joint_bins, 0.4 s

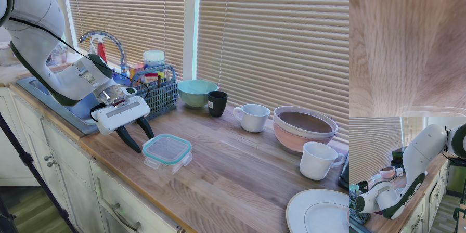R joints 5 20 17 -116 -55 103 2, 536 28 42, 2 -77 -64, 99 8 -7, 67. Camera 134 -432 465, 68 56 -47, 64 -77 1

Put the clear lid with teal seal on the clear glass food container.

126 114 131 122 139 139 127 200
